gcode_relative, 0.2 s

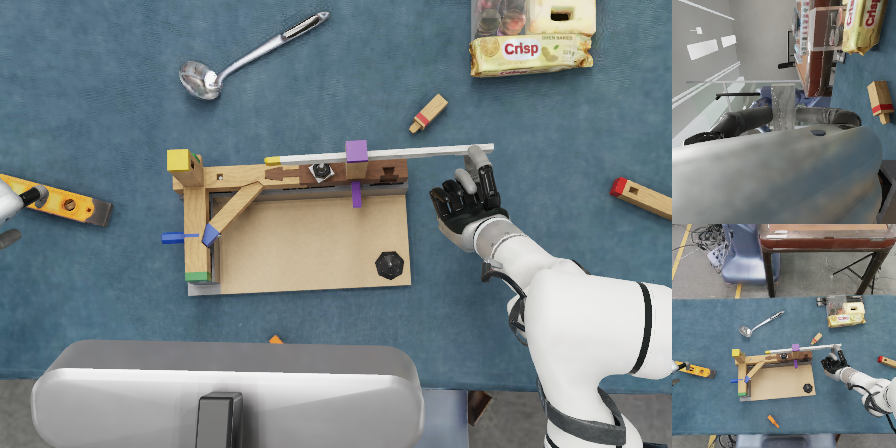R 475 -227 182, 100 4 -1, -1 1 -100, 22, tips 4 99 116, -9 120 146, -17 78 93, -35 75 87, -51 83 81. L 374 367 213, -1 -28 -96, 74 -64 18, 40, tips -1 87 124, 19 122 151, 18 81 75, 34 84 74, 51 87 68. Camera 226 -42 1136, 15 0 -99, 0 -100 0

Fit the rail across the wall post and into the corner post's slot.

T1 G91 G1 X-0.2 Y5.0 Z-0.1 A0.0 B0.0 C0.0 S0.0
T2 G91 G1 X0.0 Y0.0 Z0.0 A0.0 B0.0 C0.0 S42.9
